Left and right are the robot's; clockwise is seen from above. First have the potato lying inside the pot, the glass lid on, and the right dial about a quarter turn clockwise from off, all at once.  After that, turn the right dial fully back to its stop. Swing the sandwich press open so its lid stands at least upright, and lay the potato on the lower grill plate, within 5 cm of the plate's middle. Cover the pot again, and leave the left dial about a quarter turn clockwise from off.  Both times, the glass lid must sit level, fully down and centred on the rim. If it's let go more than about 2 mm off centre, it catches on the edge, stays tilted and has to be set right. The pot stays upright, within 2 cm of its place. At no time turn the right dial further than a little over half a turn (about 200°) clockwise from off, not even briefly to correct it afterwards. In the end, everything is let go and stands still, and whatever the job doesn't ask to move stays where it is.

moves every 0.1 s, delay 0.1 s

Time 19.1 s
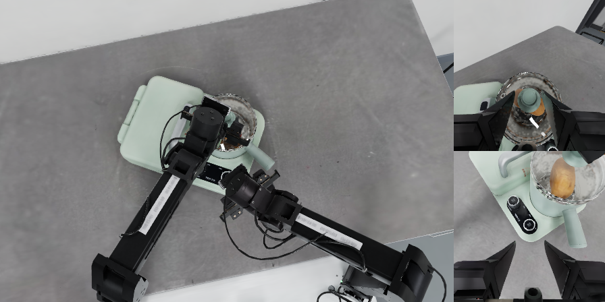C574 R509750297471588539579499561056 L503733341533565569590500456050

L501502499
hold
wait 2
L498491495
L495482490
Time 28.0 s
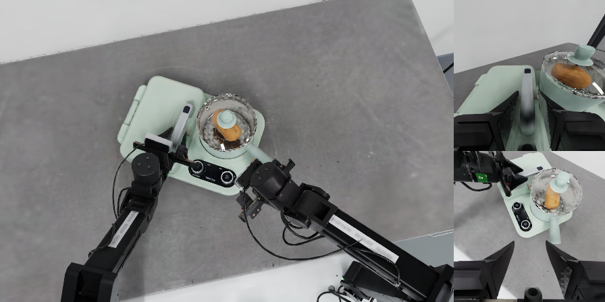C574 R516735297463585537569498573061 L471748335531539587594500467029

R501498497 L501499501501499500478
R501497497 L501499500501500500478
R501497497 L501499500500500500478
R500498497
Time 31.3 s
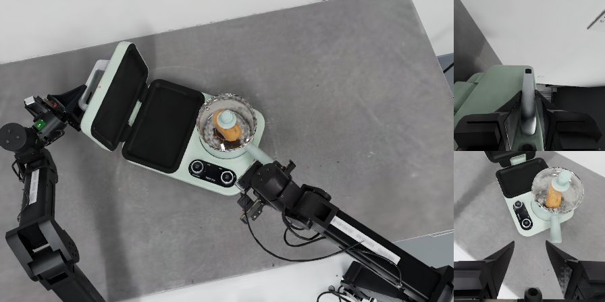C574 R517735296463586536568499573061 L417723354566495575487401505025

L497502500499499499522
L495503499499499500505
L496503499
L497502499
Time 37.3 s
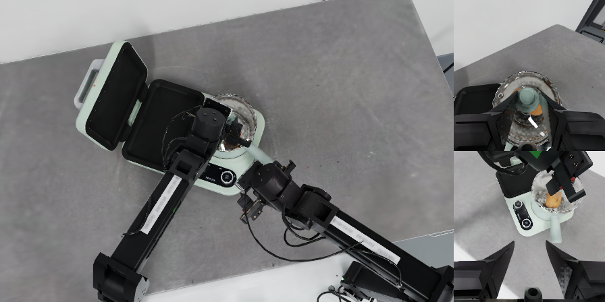C574 R517735296463585536568499573061 L503734341533565568590500456033

L499501500500500500471
L499501500500500500471
L499501500500500500471
hold
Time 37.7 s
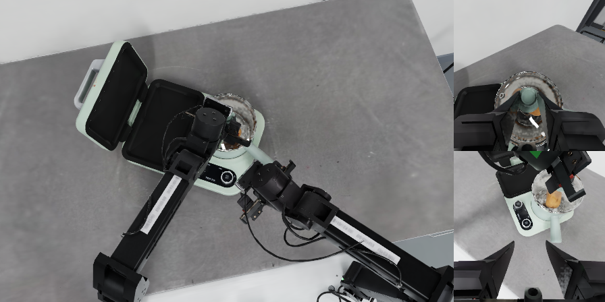C574 R517735296463585536568499573061 L503734341533565569590500456030

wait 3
L500497500
L500493500
L500482500
L501471500
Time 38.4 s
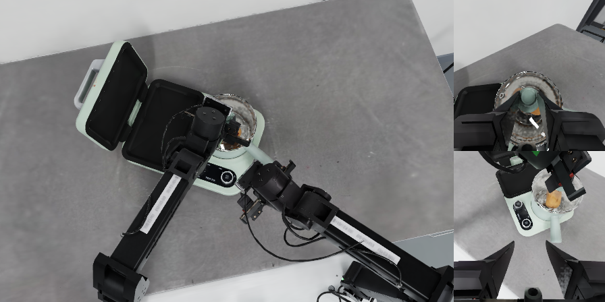C574 R517735296463586536568499573061 L503734341533566567590500456030

L488465492
L476465484
L458473474
L450480468503500499490
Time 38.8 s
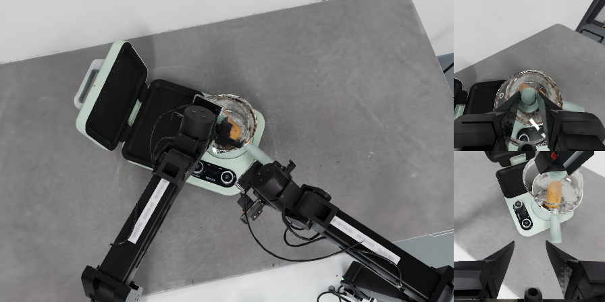C574 R517735296463586536568499573061 L496726335532568566590500457030

L447484466504501499490
L449483467505502498490
L450481467505502498490
L450482466505502498490
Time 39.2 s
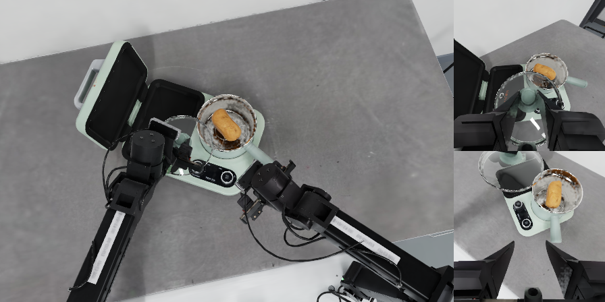C574 R517735296463586536568499573061 L473724321531568566591499458030

R498500509499501500500 L449484465505502499490
R495501517498501499500 L449486464504503499490
R491503533497503497500 L448486466504500500490
R487504543496504496500 L447487468503498500490
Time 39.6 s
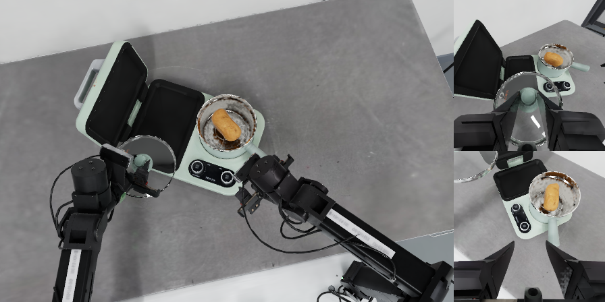C574 R515734301464586536569499572061 L451721307530567568592499460030

R485504552495505495500 L446489479503488500490
R485505554494505495500 L446490488503479500490
R486506552494505495500 L449490498504472500490
R488507548494505495500 L451490504504468501490
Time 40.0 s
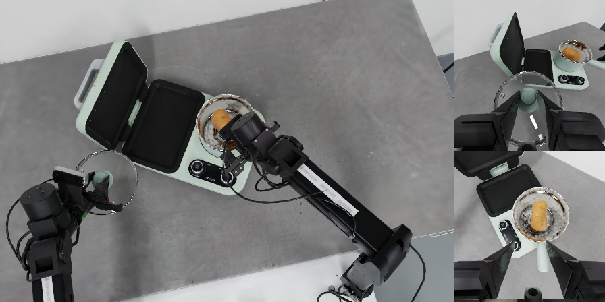C574 R508734322471589534574499567061 L429720298515567572598499480030

R491507535494504496500 L454489508504468501490
R496508522495502496500 L455488508504468501490
R499506508496501497500 L464488507505475501490
R501505501 L474488505505481501490
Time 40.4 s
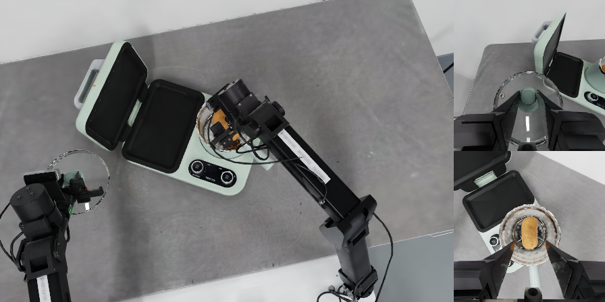C574 R504735336476592531577499563061 L412720299486568572598500519030

R501504499 L487487505505490501490
R500505500 L495487504505496501490
R500505500 L499487504505499501490
R501505500 L499487504505500502490
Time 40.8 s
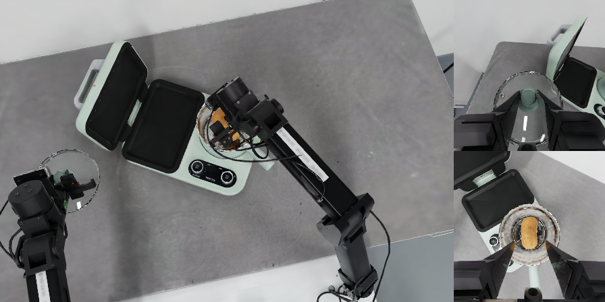C574 R505735336476592530577499563061 L407721300478568570595500531030

R501504500 L499487504505500502490
R500502500 L499488504504500502490
L499491503503500501490
L500494502
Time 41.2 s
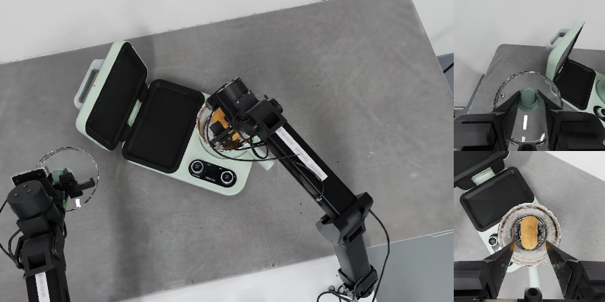C574 R505736336477593529577499563061 L407719300477566571595500531030

L500497501
hold
hold
hold
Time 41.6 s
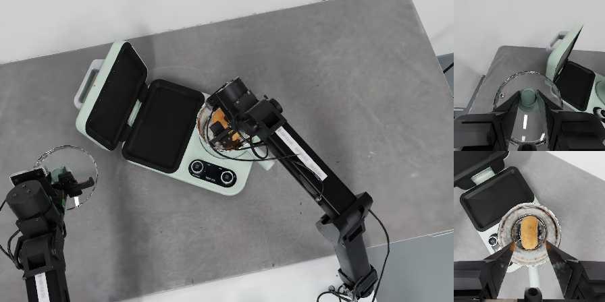C574 R505736336477593529577499563061 L407718301477565572595500531030

R497506503
R494513507
R492521509499501500500
R491525510
R493524509
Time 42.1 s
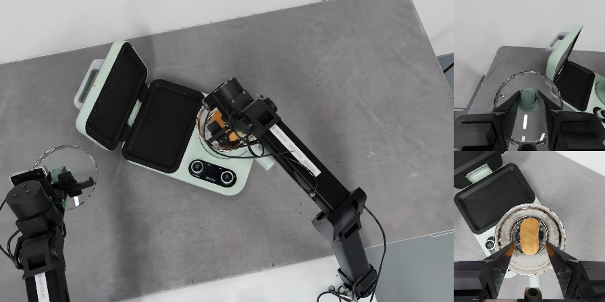C574 R503742338478593528577500564061 L407718301477565572595500531030

R495521507
R496517506
R496516506
R497509504
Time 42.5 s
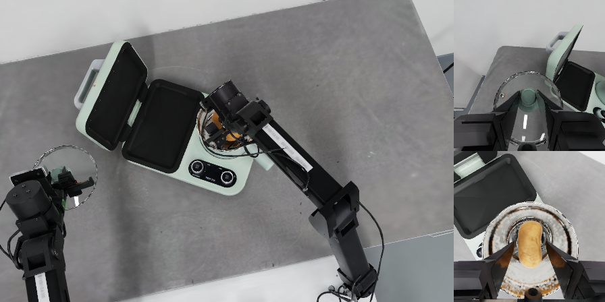C574 R501750339478594528577500563061 L407718301477565572595500531030

R499504503
R499500502
hold
R500500501500501500460
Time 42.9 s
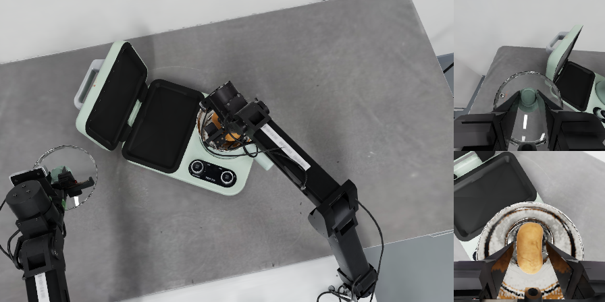C574 R501752340478593528577500563061 L407718301477565572595500531030

R500500501500501500460
R500500500500501500460
R500500500500501499460
R500500500500500499460
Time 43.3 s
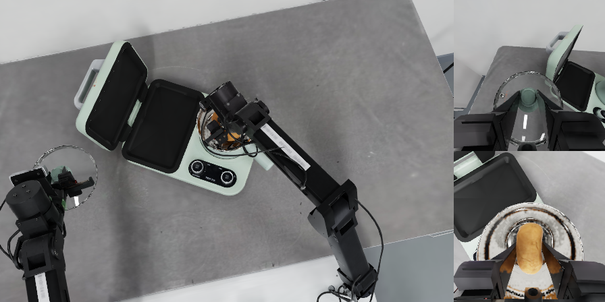C574 R501752340477593528578500563045 L407718301477565572595500531030

R500500499500500500460
hold
hold
hold
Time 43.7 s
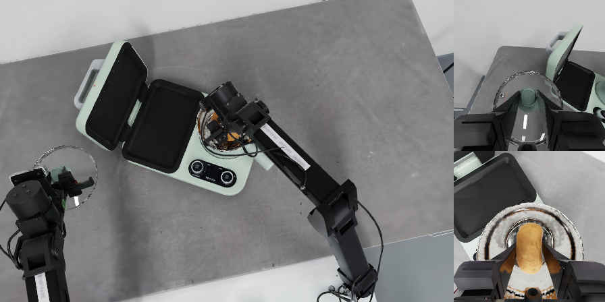C574 R500752340477593528578500563045 L407718301477565572595500531030

hold
R500491499502500501490
R500481499503500502490
R500465500506500505490
R501453501509500506490
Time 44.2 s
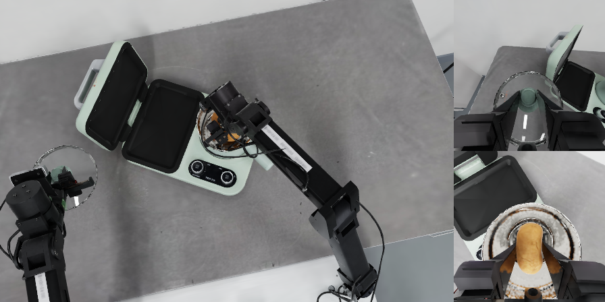C574 R500749340476593529578500563045 L407718301477565572595500531030

R489453502514504508490
R478459502517507509490
R457476504521513511490
R444488505524517512490
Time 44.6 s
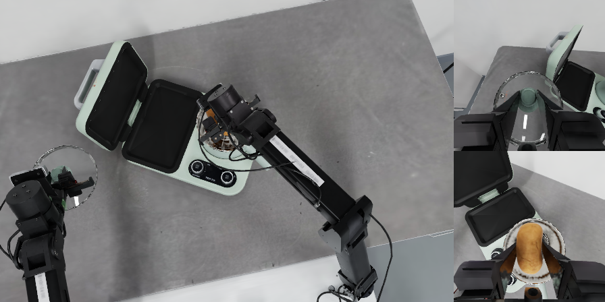C574 R495734339470584546581497558045 L407718301477565572595500531030

R440494508526520513490
R440494509526521514490
R442494510526522514490
R443493509526522514490
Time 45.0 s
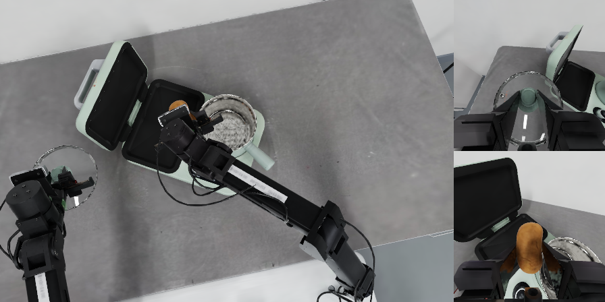C574 R471734339473561575592493539045 L407718301477565572595500531030

R457510507518518510490
R472527506510515506490
R490538507501510503490
R500543504496505500490
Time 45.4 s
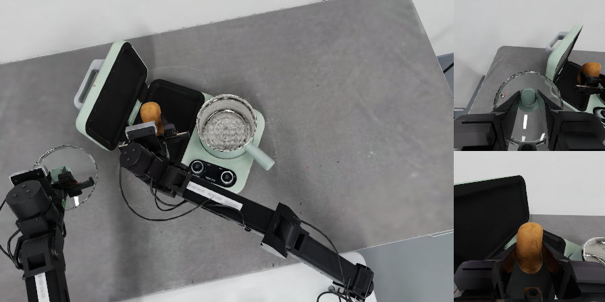C574 R454741341483543589598497520045 L407718301477565572595500531030

R502533502496502500490
R501526503
R500518503
R500514503
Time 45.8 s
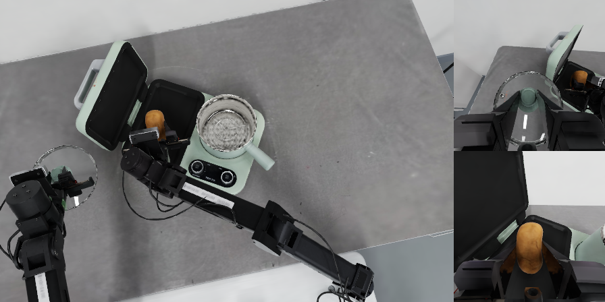C574 R454754341486547587598496518045 L407718301477565572595500531030

R500507503
R500502504
R501499504500501501518
R501500503500501501518
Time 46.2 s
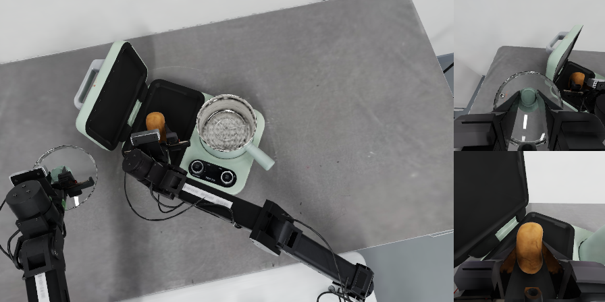C574 R454756341486547587598497518045 L407718301477565572595500531030

R501501503500501501515
R501502502
R501501502
hold
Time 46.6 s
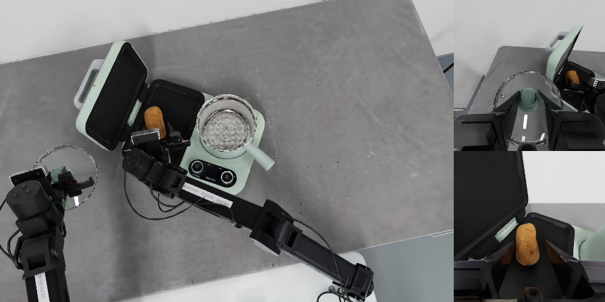C574 R454756341486547587599498517061 L407718301477565572595500531030

hold
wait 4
R501490498
R501480495
R505463484501498500500
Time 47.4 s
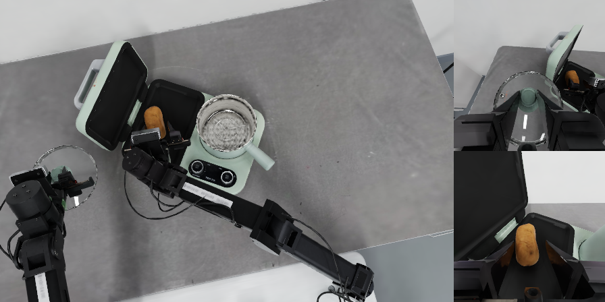C574 R455755341486547587599498517061 L407718301477565572595500531030

R508449474503497501500
R515445462505495501500 L507500499500505500490
R521451453505493501500 L514500499500509500490
R535466453502496501500 L528501498500519500490
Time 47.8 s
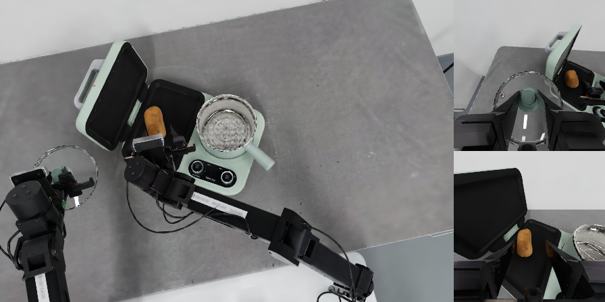C574 R459739330482544588598498521061 L408717301478565573596500528030

R546477458499501501500 L538502497499526500490
R556489463496507500505 L546503496499531500490
R560496464494509500505 L550502495500534500490
R563500464492509499505 L555503498499534500490
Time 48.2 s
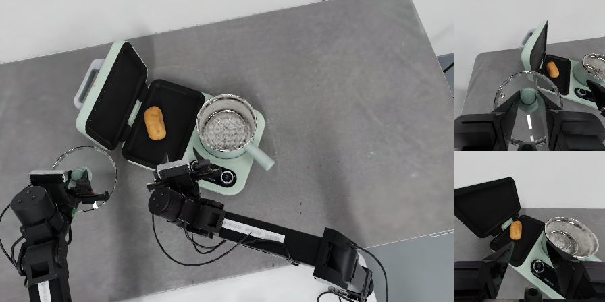C574 R477732314483547587598499520064 L421717300502564577600500497030

R564500465492509500500 L560503501499534500490
R564500464492510500500 L563504512500526499490
R564500464493510499500 L564505520500518499490
R565500464493510498505 L560504529500509499490
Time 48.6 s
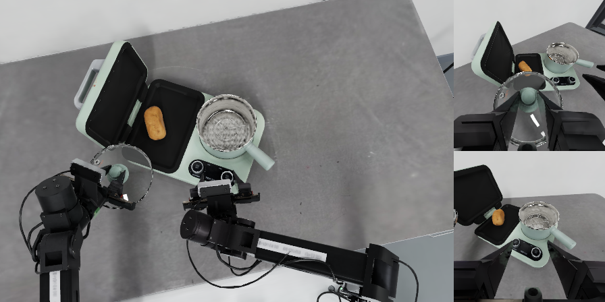C574 R500732300492556583600500510068 L444718303530565570592500460030

R566500464493510499505 L555503535
R564500466493509499500 L552504537
R561501467493509499500 L552504537
R547501474494507499500 L552504537
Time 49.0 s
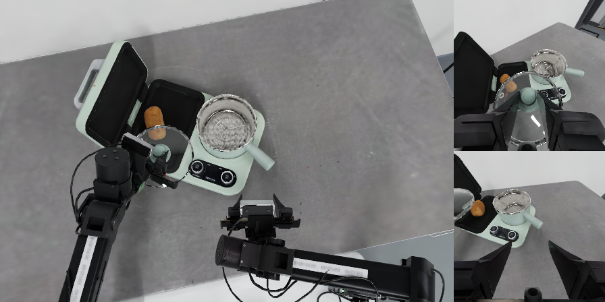C574 R523732287501563578600500498072 L467720316534565567589500454030

R536501481495505499500 L553505537
R521500490498503499500 L551506535
R511499495 L548507534
R505499498 L541509529
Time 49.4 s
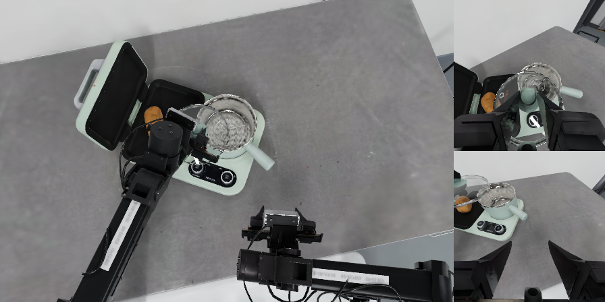C574 R533733281506567574600500492072 L488722330535565568589500454030

R504498499 L536512525
R504498500 L527512519
R504498500 L520511515
R504498500 L509508507
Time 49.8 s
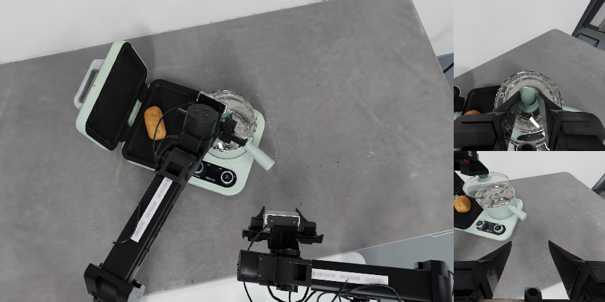C574 R533733281506567574600500492072 L502725339535565568589500455030

R502499500 L502505502
L499503501
L499503501
L499504500
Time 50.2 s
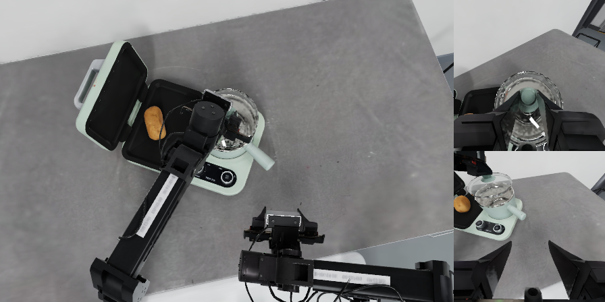C574 R534733281506567574600499492072 L504725341534565568589500455030

L499504500
L499503500
L499502500
hold
